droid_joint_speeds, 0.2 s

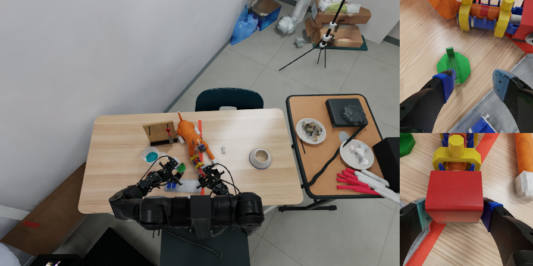R joints -5 10 -33 74 7 -2 -13, 269 -18 32, 66 38 -65, 50 -87 0, 46. L joints -21 -50 66 81 -45 -10 7, 278 110 67, 46 -55 -70, -72 -69 6, 39. Camera -122 -6 1276, 46 1 -89, -2 -100 -1

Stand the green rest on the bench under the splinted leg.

[0.00, 0.00, 0.00, 0.00, 0.00, 0.00, 0.00, 1.00, 0.31, -0.20, -0.05, 0.23, -0.02, 0.50, -0.14, 0.58]
